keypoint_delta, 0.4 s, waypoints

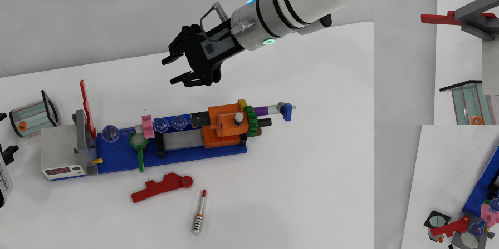R -18 524 363, -67 74 8, 40 45 -80, 25. L -344 710 343, 10 64 76, 18 74 -65, 61. Camera 785, 0 89 46, 100 0 0

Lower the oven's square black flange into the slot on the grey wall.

R500500500498498504502502496 L497503504501507493482507500
